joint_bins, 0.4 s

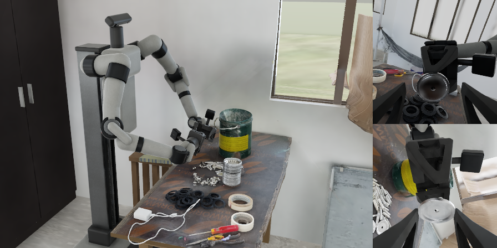R joints -7 32 -29 -90 -57 -63 -1, 372 24 214, 6 99 -8, 31 6 95, 40. L joints -22 48 -67 -80 70 -43 -64, 369 55 218, 17 -96 21, -96 -11 27, 64. Camera 908 -1658 924, -32 88 -34, 94 34 0

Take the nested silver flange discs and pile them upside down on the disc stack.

128 129 128 126 132 130 124 95 128 128 129 128 127 128 129 187
